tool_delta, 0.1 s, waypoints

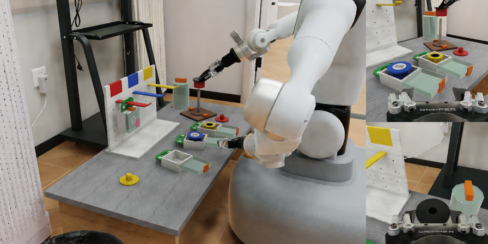R 75 441 1549, -81 58 7, 9 0 100, 60. L 157 559 1167, -31 35 88, 94 0 34, 70. Camera 877, 0 38 92, 100 0 0

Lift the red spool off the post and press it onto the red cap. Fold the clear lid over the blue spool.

R470474457500500500486 L491502498500500500501
